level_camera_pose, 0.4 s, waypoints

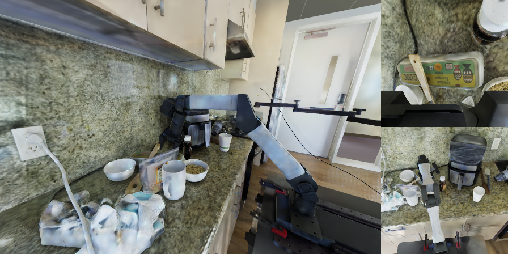R -110 271 578, -31 92 23, 91 36 -20, 50. Camera 392, 1 26 97, 100 -2 0
R473568394469592523591536480050

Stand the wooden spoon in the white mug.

R454570389454578542586551499055
